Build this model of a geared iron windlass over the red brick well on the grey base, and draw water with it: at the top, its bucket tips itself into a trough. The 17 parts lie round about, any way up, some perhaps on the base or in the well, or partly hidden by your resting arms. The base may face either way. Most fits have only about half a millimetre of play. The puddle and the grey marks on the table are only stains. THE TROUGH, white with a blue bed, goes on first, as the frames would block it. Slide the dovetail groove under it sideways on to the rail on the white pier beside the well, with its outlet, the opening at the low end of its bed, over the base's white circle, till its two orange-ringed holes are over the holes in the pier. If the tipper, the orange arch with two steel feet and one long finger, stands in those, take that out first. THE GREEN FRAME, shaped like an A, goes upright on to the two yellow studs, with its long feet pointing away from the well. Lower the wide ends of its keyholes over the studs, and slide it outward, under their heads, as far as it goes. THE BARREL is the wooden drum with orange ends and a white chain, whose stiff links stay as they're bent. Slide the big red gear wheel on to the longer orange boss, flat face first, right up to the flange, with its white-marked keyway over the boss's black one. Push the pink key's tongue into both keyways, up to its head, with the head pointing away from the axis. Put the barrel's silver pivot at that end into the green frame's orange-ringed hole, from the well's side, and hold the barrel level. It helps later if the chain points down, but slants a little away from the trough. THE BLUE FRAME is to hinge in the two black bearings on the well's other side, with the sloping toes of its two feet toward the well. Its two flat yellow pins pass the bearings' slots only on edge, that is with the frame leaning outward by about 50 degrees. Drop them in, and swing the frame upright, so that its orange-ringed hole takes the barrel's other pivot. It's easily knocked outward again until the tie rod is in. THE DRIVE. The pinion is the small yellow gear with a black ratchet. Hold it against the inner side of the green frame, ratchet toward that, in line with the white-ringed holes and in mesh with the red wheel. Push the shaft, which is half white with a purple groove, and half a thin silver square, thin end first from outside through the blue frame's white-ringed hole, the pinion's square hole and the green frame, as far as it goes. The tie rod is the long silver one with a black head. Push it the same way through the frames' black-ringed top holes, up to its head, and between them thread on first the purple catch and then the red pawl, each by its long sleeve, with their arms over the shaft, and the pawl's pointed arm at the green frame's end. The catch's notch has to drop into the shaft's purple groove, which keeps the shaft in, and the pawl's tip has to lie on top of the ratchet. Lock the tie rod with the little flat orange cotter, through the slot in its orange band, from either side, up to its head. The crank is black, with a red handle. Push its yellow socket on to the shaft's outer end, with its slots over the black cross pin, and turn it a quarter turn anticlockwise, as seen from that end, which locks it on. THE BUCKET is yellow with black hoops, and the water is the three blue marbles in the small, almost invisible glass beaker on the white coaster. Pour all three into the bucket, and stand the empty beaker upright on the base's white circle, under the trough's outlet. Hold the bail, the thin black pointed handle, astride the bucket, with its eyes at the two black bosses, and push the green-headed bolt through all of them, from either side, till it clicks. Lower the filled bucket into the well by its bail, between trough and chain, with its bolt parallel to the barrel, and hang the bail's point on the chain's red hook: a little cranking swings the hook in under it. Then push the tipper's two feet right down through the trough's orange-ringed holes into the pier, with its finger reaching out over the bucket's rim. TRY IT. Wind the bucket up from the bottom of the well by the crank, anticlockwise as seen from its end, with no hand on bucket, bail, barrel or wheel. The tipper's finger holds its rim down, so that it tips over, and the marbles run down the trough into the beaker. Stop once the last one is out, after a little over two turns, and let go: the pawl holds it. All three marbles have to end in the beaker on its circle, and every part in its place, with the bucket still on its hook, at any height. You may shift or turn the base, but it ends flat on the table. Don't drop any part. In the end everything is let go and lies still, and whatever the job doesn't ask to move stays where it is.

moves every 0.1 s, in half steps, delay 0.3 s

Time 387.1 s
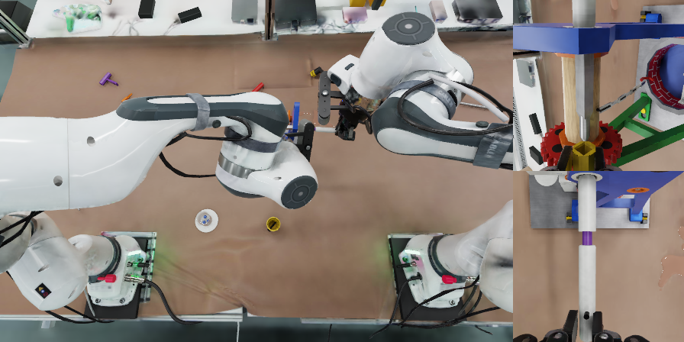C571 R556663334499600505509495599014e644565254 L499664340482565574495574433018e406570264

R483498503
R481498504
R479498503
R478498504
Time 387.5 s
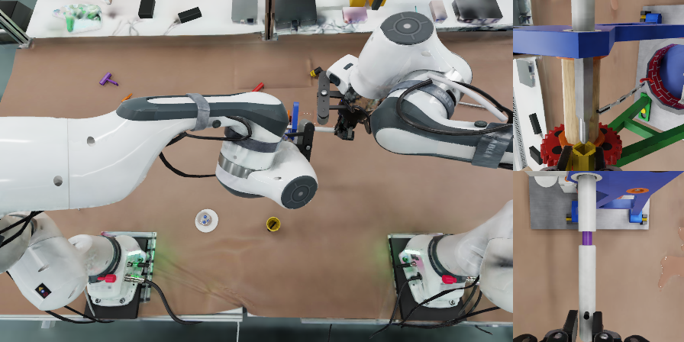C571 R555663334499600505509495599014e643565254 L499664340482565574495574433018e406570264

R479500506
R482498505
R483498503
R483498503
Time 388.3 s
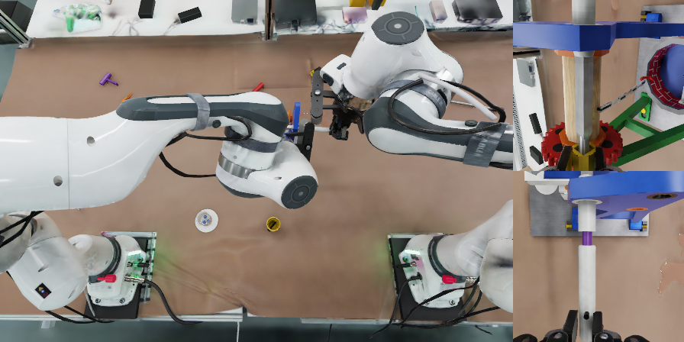C571 R551663334499600505509495599014e641565256 L499664340482565574495574433018e406570264

R488498504
R488498504
R488498504
R486500503
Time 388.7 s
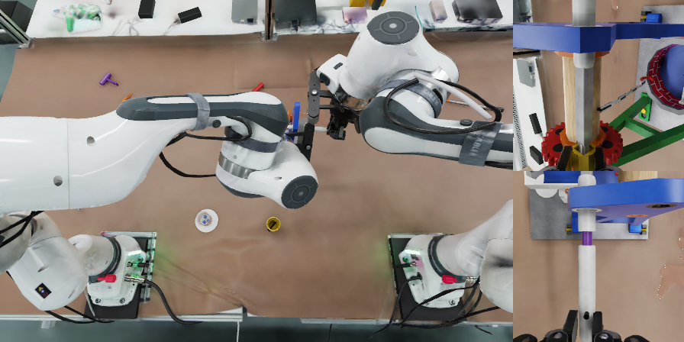C571 R550663334499600505509495599014e639565256 L499664340482565574495574433018e406570264

R486500503
R483500503
R483500503
R483500503
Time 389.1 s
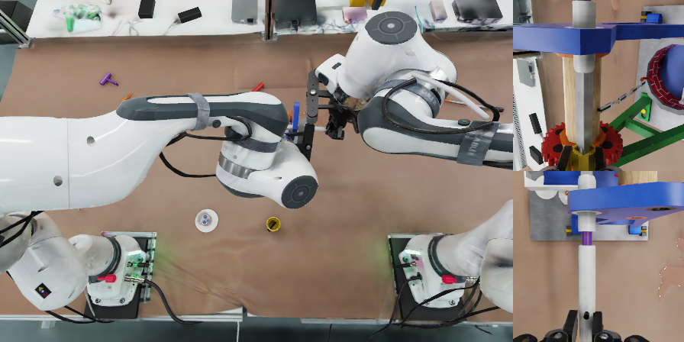C571 R549663334499600506509495599014e639565256 L499664340482565574496574433018e406570264

R482500502
R483500503
R486500503
R488500504
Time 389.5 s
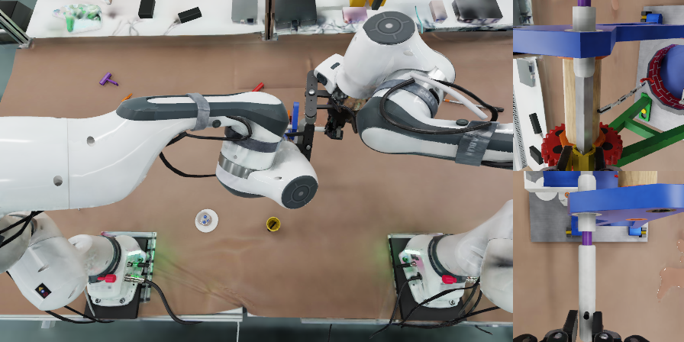C571 R548663335499600506509494599014e638565257 L499664340482565574496574433018e406570264

R491498503
R492498502
R492498502
R492498502
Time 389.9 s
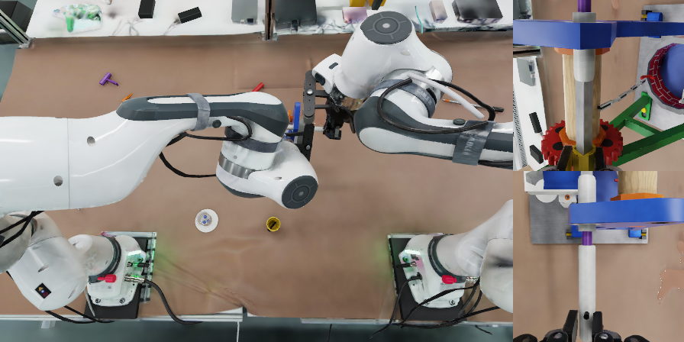C571 R547663335499600506510495599014e638565257 L499664340482565574496574433018e406570264

R491498503
R491498503
R492498502
R492500502
R492500502
R492500502
R492500502
R492500502
R493500503
R493500503
R493500503
R493500503
R493500503
R493500503
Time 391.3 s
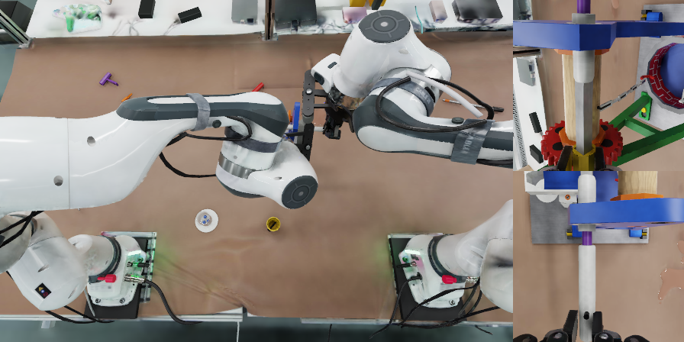C571 R547663335500600505510495599014e637565258 L499664340482565574496574433018e406570264

R493500503
R493500503496498502490
R492500502
R492500502493498503490
R498500503493498500490 L493500500
R502500504492498502490 L493500500
R505500503493496500490 L493500500
R506500502493496500490 L493500500
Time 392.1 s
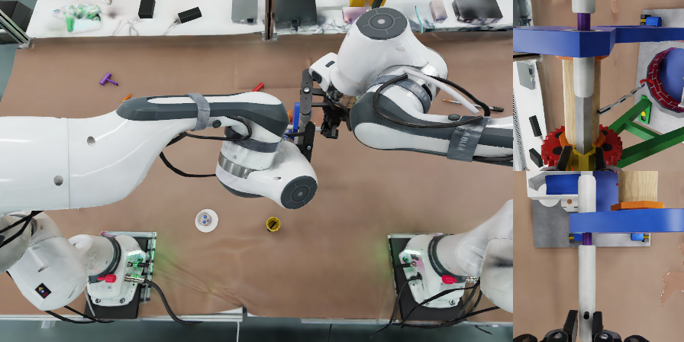C571 R545663335499600503510497599014e636565258 L500664340484566574495574433018e406570264

R506500502497496501490 L494500498
R506500502500496500490 L494500498
R508500503503498499490 L496500499
R506502502506498499490 L496500499
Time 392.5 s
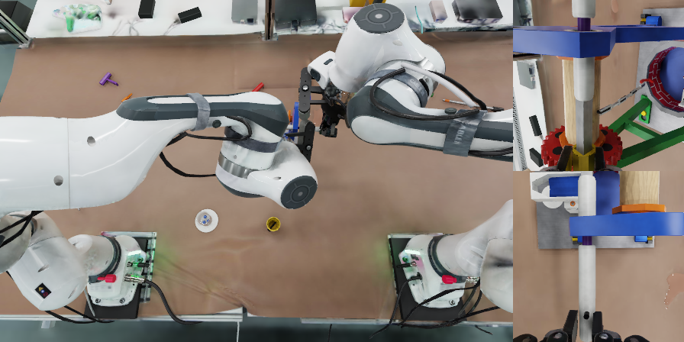C571 R545663335499600501510500599014e635565259 L500664340483565574495574433018e406570264

R506502502507498500490 L496500499
R506502502510498499490 L496500499
R506502502511498498490 L496500499
R506502502513498499490 L496498499
R508502503513498499490 L496498499
R511502502514498500490 L496498499
R513502502513498499490
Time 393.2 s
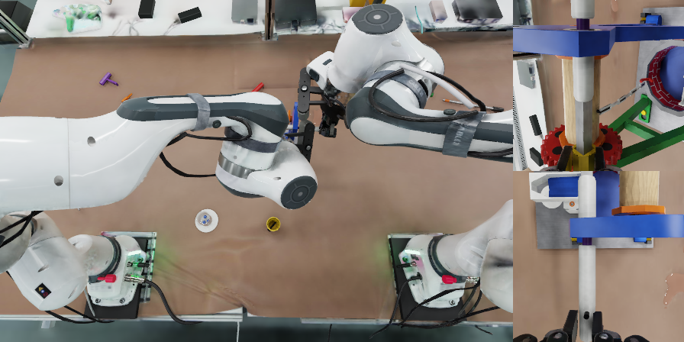C571 R544663335499600502510498599014e634565259 L499664340483565574495574433018e406570264

R516502501510498499490
R519502501507498500490
R519502501507498500490
R519502501507498500490
